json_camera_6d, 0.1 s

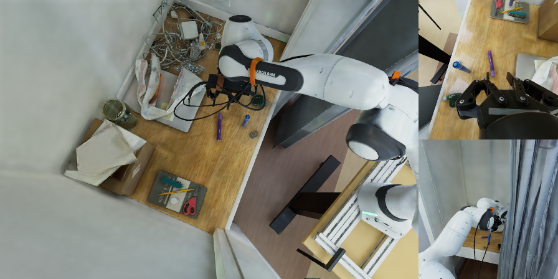R 47 -135 1045, -12 65 75, -98 -20 1, 52. Camera 1102, 0 -20 -98
{"arm": {"position": [0.047, -0.135, 1.045], "rotation": [-0.153, 0.730, -0.666, -0.980, -0.197, 0.010], "gripper": 0.052}}

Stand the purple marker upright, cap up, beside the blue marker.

{"arm": {"position": [0.045, -0.123, 1.064], "rotation": [-0.070, 0.743, -0.665, -0.997, -0.075, 0.021], "gripper": 0.052}}
